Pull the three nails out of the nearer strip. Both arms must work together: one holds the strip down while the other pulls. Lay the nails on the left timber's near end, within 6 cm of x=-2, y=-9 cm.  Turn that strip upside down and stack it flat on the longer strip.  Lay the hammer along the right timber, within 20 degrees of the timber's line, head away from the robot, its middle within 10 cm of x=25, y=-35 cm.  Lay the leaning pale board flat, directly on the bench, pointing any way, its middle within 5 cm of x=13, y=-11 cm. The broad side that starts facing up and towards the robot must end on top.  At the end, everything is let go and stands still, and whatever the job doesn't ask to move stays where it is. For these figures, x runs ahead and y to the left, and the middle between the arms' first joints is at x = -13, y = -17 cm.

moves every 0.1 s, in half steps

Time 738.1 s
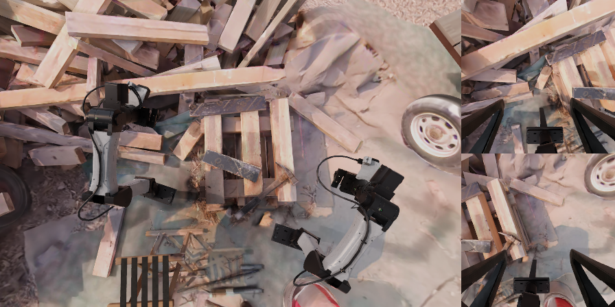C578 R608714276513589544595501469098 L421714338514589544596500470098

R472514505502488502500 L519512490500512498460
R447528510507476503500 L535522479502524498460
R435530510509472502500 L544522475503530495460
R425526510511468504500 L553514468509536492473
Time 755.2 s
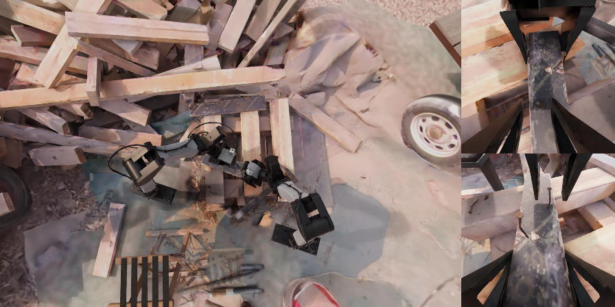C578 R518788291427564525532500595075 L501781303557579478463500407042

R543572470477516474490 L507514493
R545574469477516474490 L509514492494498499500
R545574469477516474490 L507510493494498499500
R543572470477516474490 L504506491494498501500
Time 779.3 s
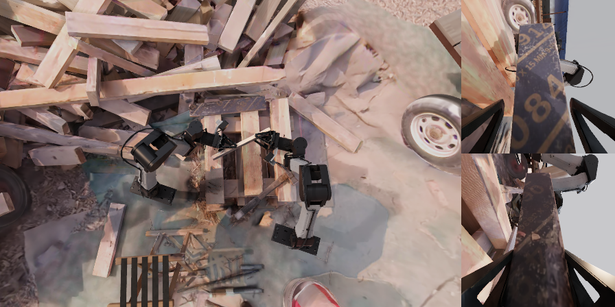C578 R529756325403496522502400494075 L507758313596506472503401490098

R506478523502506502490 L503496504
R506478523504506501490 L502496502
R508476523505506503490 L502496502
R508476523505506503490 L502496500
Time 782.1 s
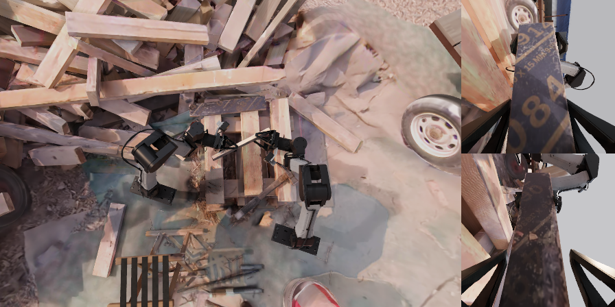C578 R529757325403497522502400496097 L508759312596507473505400493075

R528476507507508503500 L500490498
R548480493507508503500 L502488498
R563492478500506502500 L502488498
R565498469496504501500 L502488498
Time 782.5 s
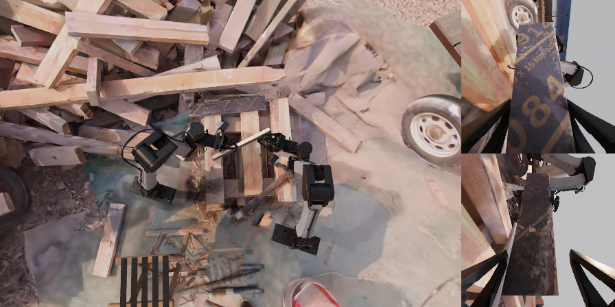C578 R536757322403495525502401490097 L508759312596507473505400493075

R545492469480510504466 L493488518516496497490
R527486472467516506466 L486490535528492499490
R516470479463522507485 L481486550542488498490
R518462488466528504500 L478478565554486494490
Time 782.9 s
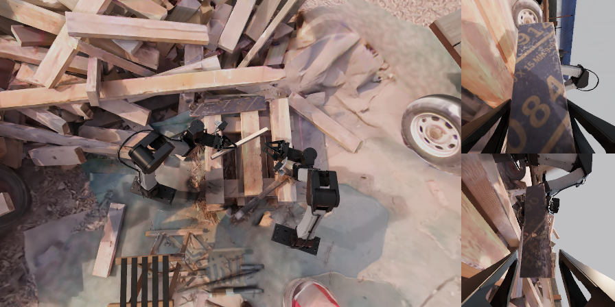C578 R539759314404500529504401512064 L506762315596514477511401488075

R522464496465534500500 L479472573562488492490
R524468498469536498500 L481470575562490494490
R524468498474536493500 L484466576566492496490
R526474499473534489500 L484460576568494495490
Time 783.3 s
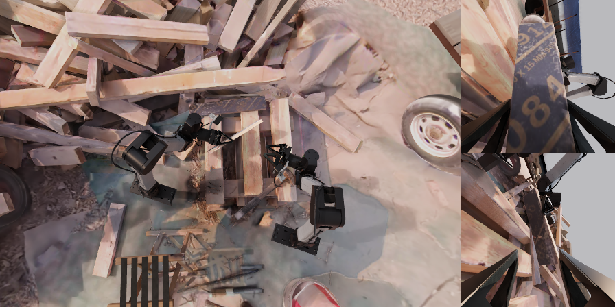C578 R541758310409510540507408539064 L502763324596522486517406469075

R526476499475534484500 L484460578569496497490
R528474497476532482500 L484460578567498500490
R528476495476530480500 L484460578567500502490
R526480495476528478500 L484458576568502504490
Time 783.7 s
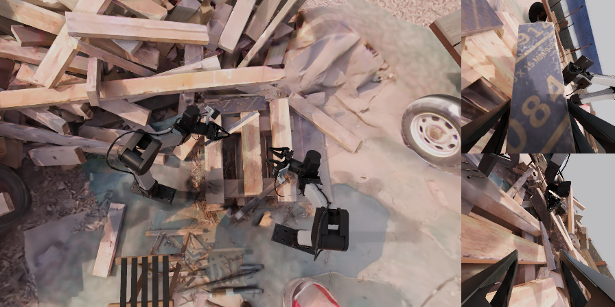C578 R543758306414525545506418558064 L498764332595530492523415452075

R526480497477526474500 L484458578568504504490
R525474501478524471500 L482458579568504506490
R524464508484522468500 L482458579566506506490
R522462506484520466500 L482462577565508508490
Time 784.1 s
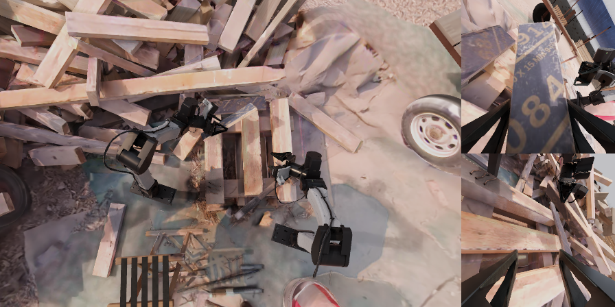C578 R546759299424549544505437578064 L494764342592540500529433432075

R521466504481516465500 L486466576563510511490
R523468504481514465500 L486472576561512513490
R523468504483512464500 L489484573557514514490
R523468502483510463500 L489498573554516516490
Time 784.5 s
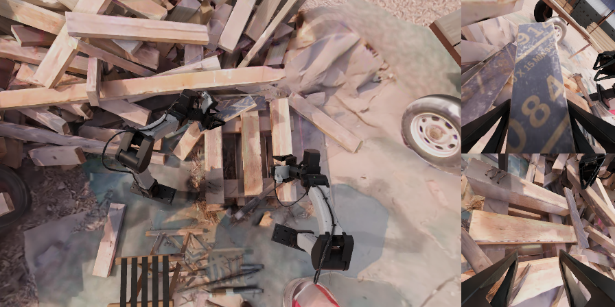C578 R548759295434566535501454589064 L492762350588547505531451418075

R522468500480508461500 L493514569550516519490
R524472500480506461500 L494520566548518519490
R524480500478504461500 L498522564546520520490
R526486497476502460500 L498524564546520520490
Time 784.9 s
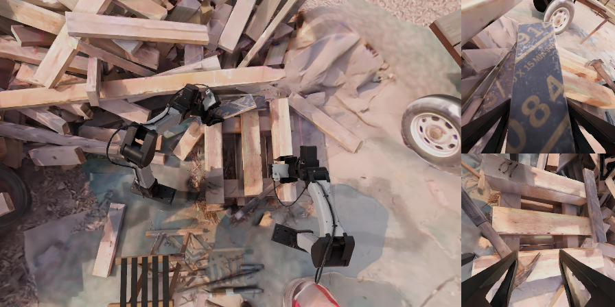C578 R550756290449583520495474596064 L491767357581557508528474407075

R524486498478500461500 L501526559542520519490
R521486502483500464500 L502526553537520515490
R519486505486500470500 L503520546531518513490
R516486509494502479500 L502510534524514508490
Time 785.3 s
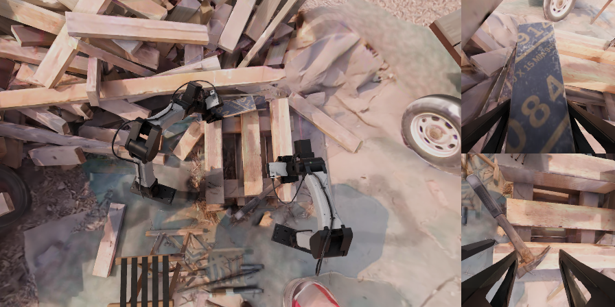C578 R552756288461592506489489599064 L490773363576564511521491403075

R514486510497502482500 L506504529519512505490
R511486506497502482500 L507502529517510503490
R509486504495502483500 L509506529515510503490
R511486504495502485500 L507510527513510504490
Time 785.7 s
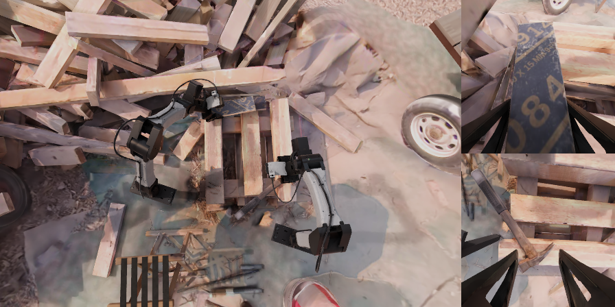C578 R553756286467595500488496599064 L490775365573567512518499402075

R511484504495502485500 L507510525511510504490
R509484504495500485500 L509508527511512504490
R508484509497500486500 L509502525511510502490
R506486511502502489500 L510496521510508498490
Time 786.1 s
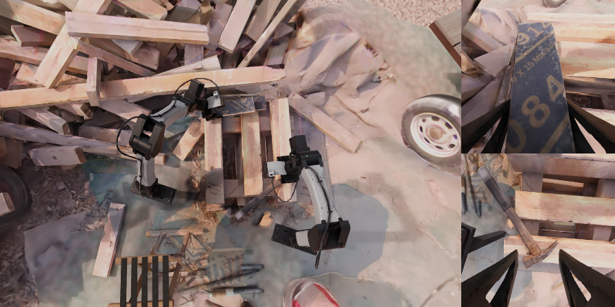C578 R554756285472596495487502599064 L490777367571569512514503401075

R506486511505502493500 L507492517506504497490
R504486511505502493500 L509492515503504495490
R504486509505502495500 L509492515503504495490
R504486509505502495500 L509492515503504495490
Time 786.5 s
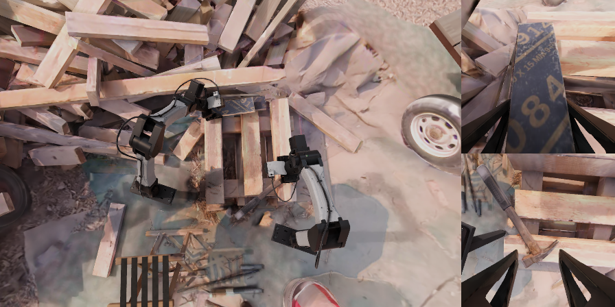C578 R554756285473596495487502599064 L490778367571570513514504401075

R504486509505502495500 L509492515503504495490
R504486509505502495500 L509492515503502495490
R504486509505502495500 L509492515501502494490
R504486509505502495500 L509490515501502494490
R504486509505502495500 L511490514501502494490
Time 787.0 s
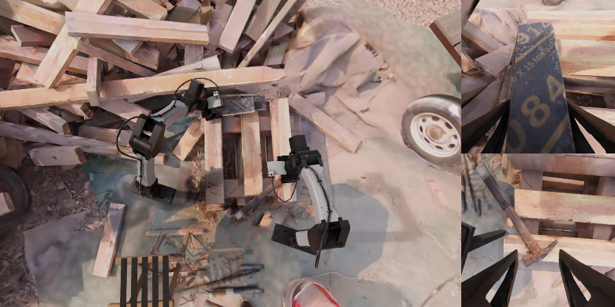C578 R554756286473596495487502599064 L489778367570570513514504401075

R502486510503502495500 L511490514501504494490
R501490506 L511490514501504494490
R501494504 L509490515501502494490
L508492513501502494490
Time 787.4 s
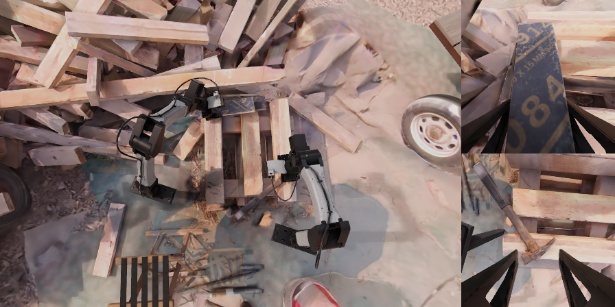C578 R555755287475597497488500599064 L490777367570570513514505401075

L508494513501504494490
L508494513501504494490
L510492512501504494490
L510492512501504494490
L510492512501504494490
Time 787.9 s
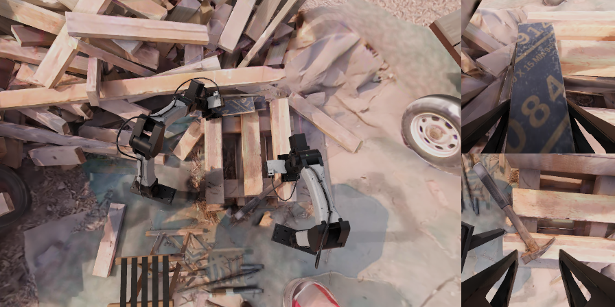C578 R555754287475597497488500599064 L490777367570570513514505401075

L510492512501502494490
L510492512501502494490
L508494509501504494490
L508494509501504494490
L510492508501504494490
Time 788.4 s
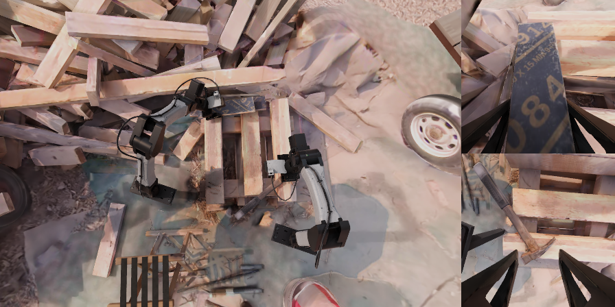C578 R555754287475597497488500599064 L490778367570570513514505401075

L509492506501504494490
L510490508501504494490
L509492506501504494490
L508496511501504494490
L508502511501504494490
L508508513501504494490
L509508515501504494490
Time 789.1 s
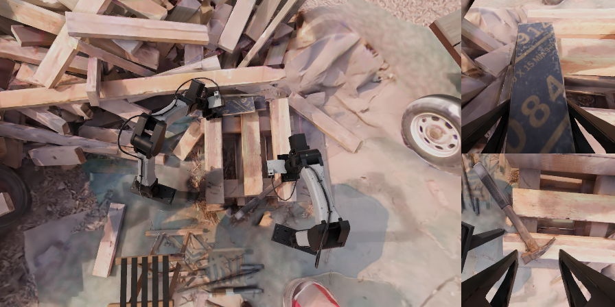C578 R555754287475597497488500599064 L490779368570570513513504401075

L509508517501504494490
L508504519503502493490
L508504519503502493490
L506504519501502494490
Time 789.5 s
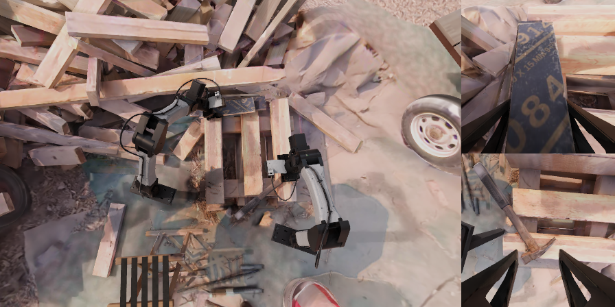C578 R555754287475597497488500599064 L491782369570570513513505401075

L504508520501502494490
L504508520501502494490
L502506522503502493490
L502500520503502493490
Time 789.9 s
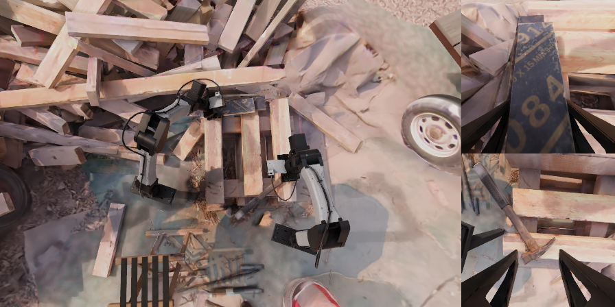C578 R555754287475597497488500599064 L491785370570570512513504401075

L501502518503502493490
L503504516502502491490
L503510514501502494490
L500514510499502494490
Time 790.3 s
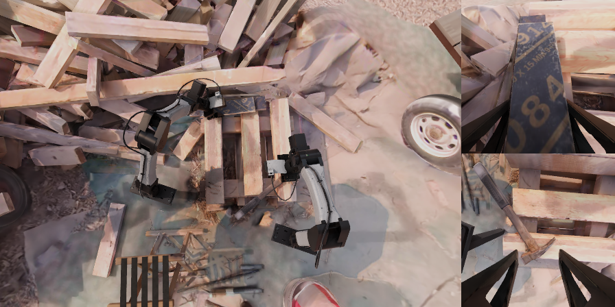C578 R555754287475597497488500599064 L491785371571569513513506401075

L500518508
L500516508
L497520507
L497524507
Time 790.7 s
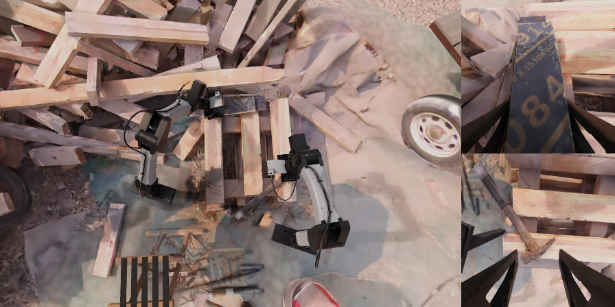C578 R555754287475597497488500599064 L491786371572568513512506401075

L495530505
L494536503
L494540501
L500500500500500500490
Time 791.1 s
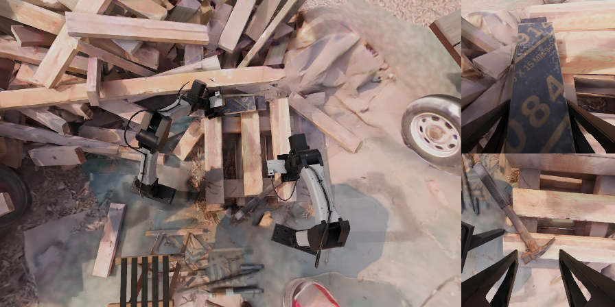C578 R555754287475597497488500599064 L492786372573567514512507401075

L500500500
hold
hold
L496502503514500501514
L497502505527500503513
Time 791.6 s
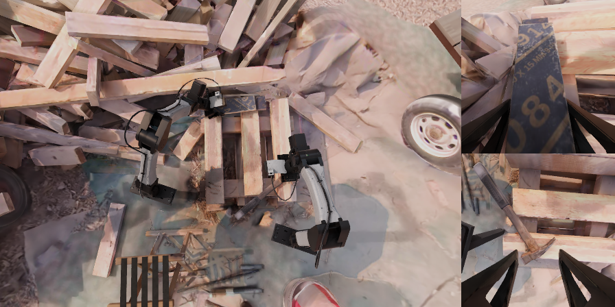C578 R555754287475597497488500599064 L492786374573566517513512402081

R502506498498516498500 L494502499523498504511
R501510496493532497500 L492502489511500506500
R502516491489544494500 L486480488505500505500
R504520487486552492500 L477460486
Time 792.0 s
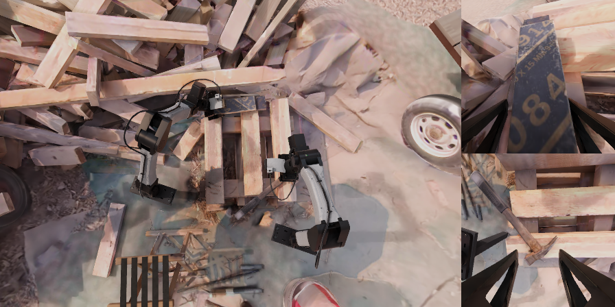C578 R554755287476597496502504600064 L491786373572566521512518402087

R506522487486554492500 L469440486
R506522487486556492500 L469430487
R506520487488558492500 L451440479502496500512
R505520485488558492500 L435456467498490502512
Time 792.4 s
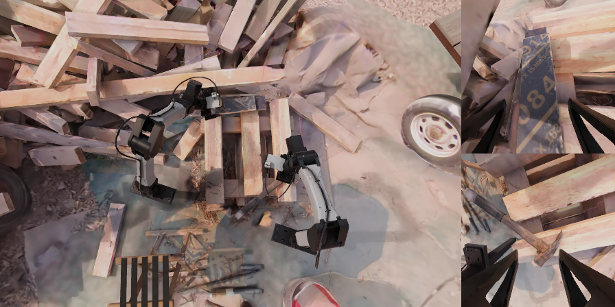C578 R555758286479598495528511595064 L487776370572566522513519403095

R505518485490556492500 L422474456494486503506
R506514487492554491500 L422486452494482503500
R506510489495542493500 L436496463494484503500
R506508489495542495500 L436500463495482505500
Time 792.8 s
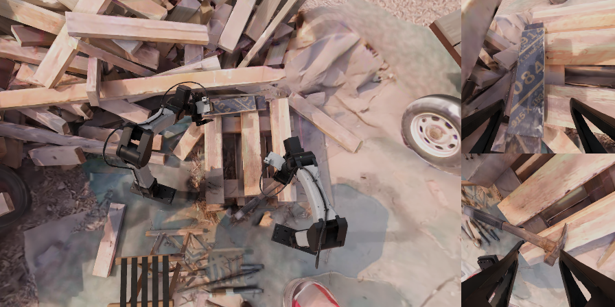C578 R555761284482598494551514585064 L477774363569568525518517403098

R506510489497544494500 L429500460495480505500
R506508489497538494500 L439498467494482503500
R506508489497540494500 L435494467494480503500
R506508489497542493500 L429500460493480503500
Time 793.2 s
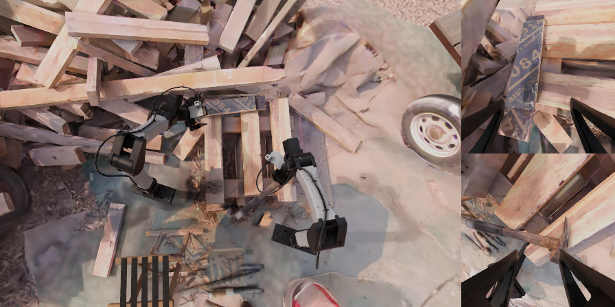C578 R555763284483598494566515573064 L467773357565570529525516405098

R506508489499536494500 L438502463493482503500
R506508489499538494500 L436502461493480503500
R506508489499542494500 L430504454491480504500
R506508491499536494500 L439506458491482504500
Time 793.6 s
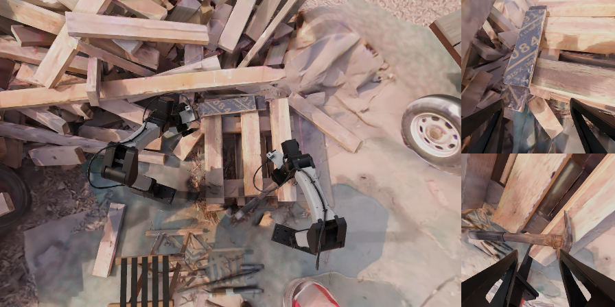C578 R555764283485599495579515559064 L458772351561572533533515407098

R506508491499540494500 L438504461493482503500
R508510490499542492500 L432508454493480503500
R506508489499536494500 L439510458493482503500
R506508489499538494500 L439514458493480503500
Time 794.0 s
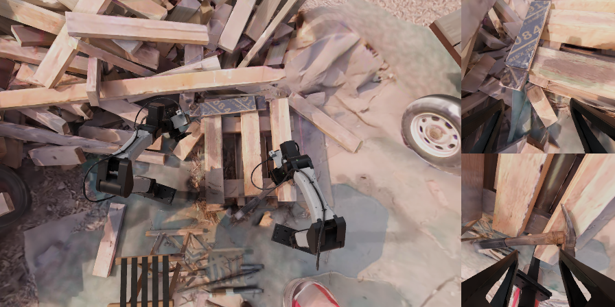C578 R555766282487599495588514545064 L450771346558573536539514409098

R506510491499542494500 L434524453491478506500
R508508490501536494500 L441524456491482506500
R508508490501540494500 L446534459491480506500
R508510490501544494500 L443548458489476506500
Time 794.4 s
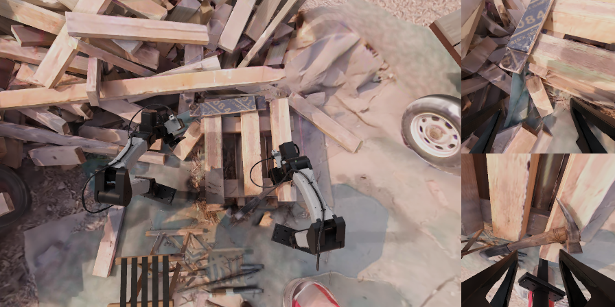C578 R555767282488599495595513528064 L441773340553575539547512413098

R506508491501536494500 L452548462489480506500
R508508488501540494500 L460558469491478506500
R508510490500542492500 L465570474491474506500
R508508490501536494500 L468566469489476504500
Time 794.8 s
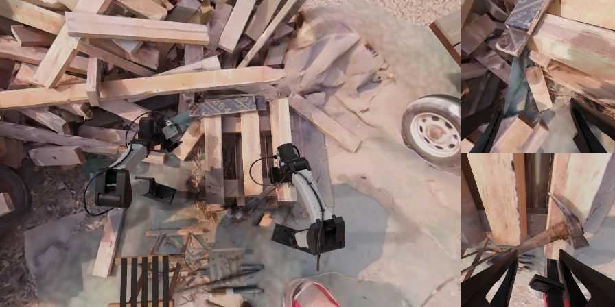C578 R555769281490599495599510507064 L435782336546578543555512418098

R508510490501540494500 L474576472484474503500
R508512490501544494500 L479588477485474505500
R508508490501536494500 L485584472480478504500
R508508490503538493500 L488588468478476504500
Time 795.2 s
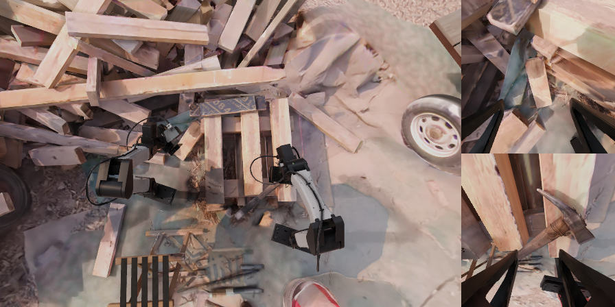C578 R555771280491600495599508488064 L432792335540580545563512423098

R508510490502542491500 L496590476485478505500
R510508490503536493500 L494582471482480503500
R511508492503540493500 L491588463478478504500
R511510492503544493500 L493588473485476505500
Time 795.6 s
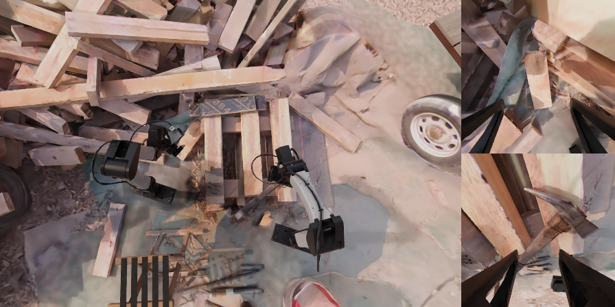C578 R555772280493600496595505470064 L433803336536581547569512428098

R510508490503538493500 L493578471483480505500
R510510490502540491500 L489584465479476506500
R510510490504542491500 L492584481485476505500
R511508492505536493500 L494576479485478505500
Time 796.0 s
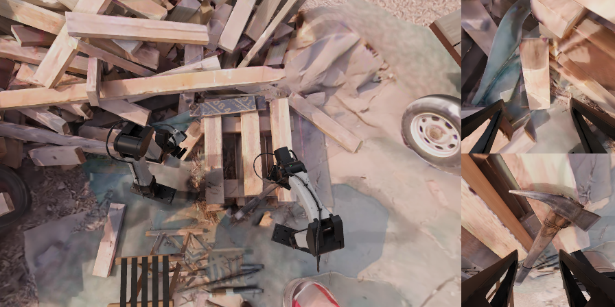C578 R555774279495600496588502452064 L433816333530584545574509433098

R511508492505538493500 L496572491487482505500
R511508492505538493500 L502560512494486503500
R511508492505536493500 L503562514494488503500
R511506492505526493500 L498542500494490503500
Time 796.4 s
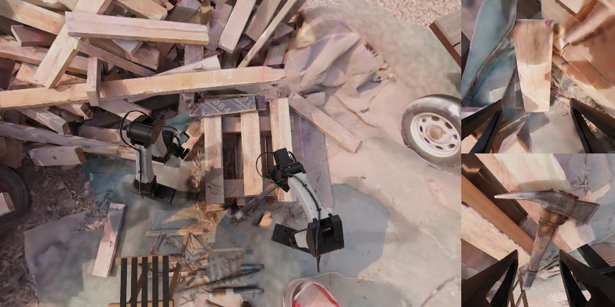C578 R555776278497600496579500438064 L434825335527586544577508436098

R511504494505524495500 L498534502496492501500
R511504494505520495500 L501532506498494500500
R511504494505520495500 L503534506496494501500
R511504494505518495500 L502530502496496501500
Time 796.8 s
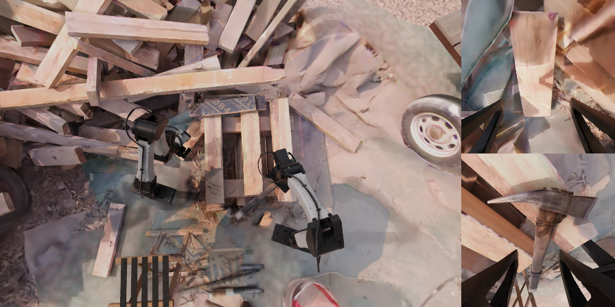C578 R556776278497600497572500431064 L435830337527586544577508437098

R509502494505514495500 L500524502
R509502494505512495500 L500524500
R509502494505512495500 L500524498496496501500
R511502494505512495500 L502524498496496501500
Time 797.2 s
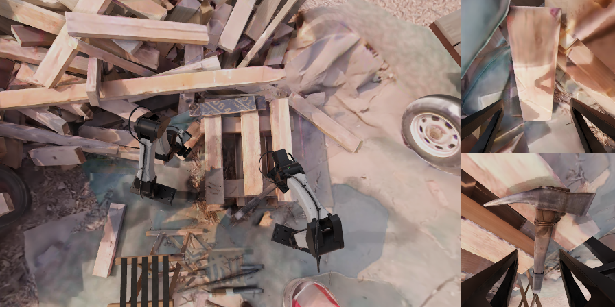C578 R556777278498600497568499427064 L436832338527586544577508437098

R511502494505510495500 L502520498
R509502494505508495500 L499516496
R509500494506504497500 L497512494498494502500
R509500496506502497500 L495510493498494502500
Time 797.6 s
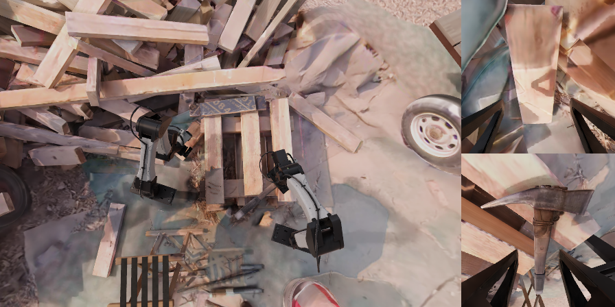C578 R556777278499600497565499424064 L436834339527586544577508437098

R509500496 L494510491496496503500
R509500496 L494510489496496501500
R509500496 L494508491
R509500496 L494510491496496501500
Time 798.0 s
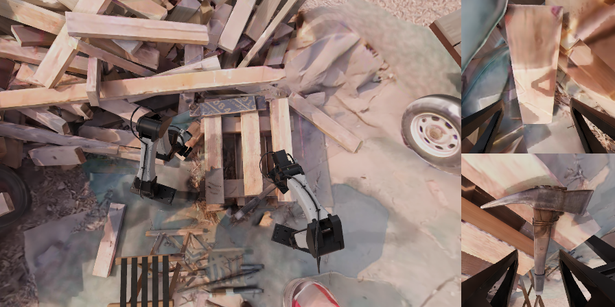C578 R556777277499600498565499424064 L436834339527586544578508437098

R509498496 L494510491496496501500
R508500499 L494508491496496501500
R504500499 L494508491496496501500
L494508491
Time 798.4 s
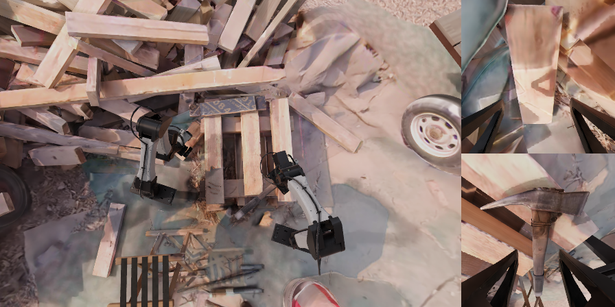C578 R556777277500600499565500424064 L436834339527586544578508437098

L494508491
L494508491
L494508491
L497508493
L497504494
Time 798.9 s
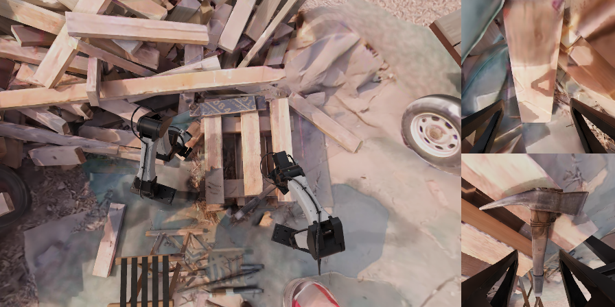C578 R557777277500600499565499424064 L436835338526586543578507438098

hold
hold
hold
R500516500 L498516511491506496500
R500528500 L496528521484512493500
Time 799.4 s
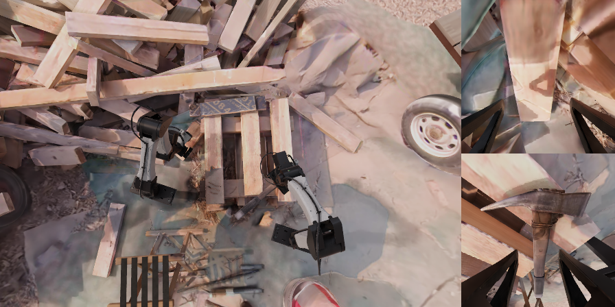C578 R556778278499600501565501424064 L435837338526588539579505438098

R501526496 L501524526488514490500
R503530493496502499500 L509518525498514490500
R501534496494502499500 L517520513499512494500
R501536494493502497500 L515522505497510496500
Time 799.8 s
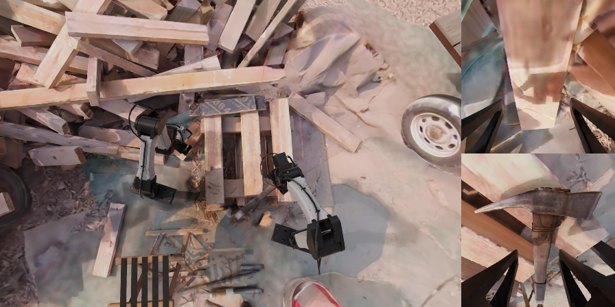C578 R556781278499600502565503424064 L435840341529589536577501436098

R500530492491502498500 L511514506499508496500
R502528491493502497500 L509506502501506496500
R501528494494500499500 L508502500499506496500
R500530492493500497500 L508500500502506498500
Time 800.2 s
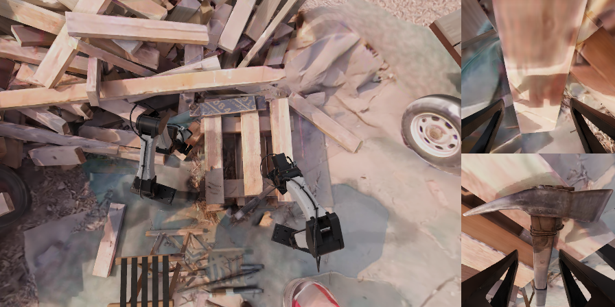C578 R556784278499600502564502423064 L436842342529589535577500436098

R500530492493500497500 L506500501502506498500
R500530492493500497500 L506500501502506498500
R500526492494500499500 L506500501500506498500
R500520492492500500500 L506498501502506498500
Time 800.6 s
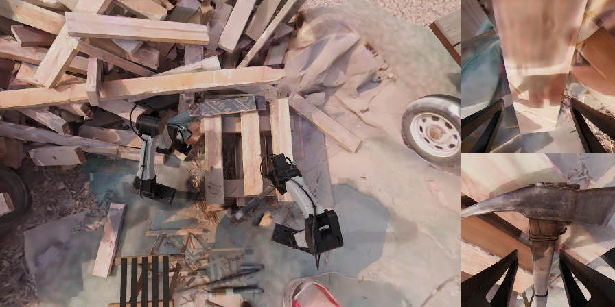C578 R557786278499600502564502423064 L436842342529589535577500436098

R500516492492500500500 L507498503502506498500
R499514492494500499500 L506498501502506498500
R499512494494500499500 L504498501502506498500
R499512494494500499500 L504498501502506498500
R499512494494500499500 L506498501502506498500
R499512494494498499500 L506498501502506498500
R499512494494498499500 L506498501502506498500
R499512494494498499500 L506498501502506498500
R499512494494498499500 L506498501502506498500
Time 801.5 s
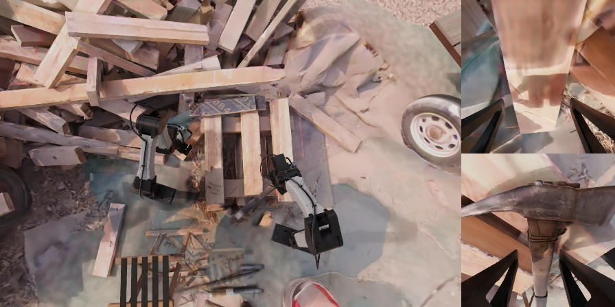C578 R557787278500600502563501423064 L436842342530589535577500436098

R499512494494498499500 L506498501500506498500
R499508496 L504500501
R498504498
hold
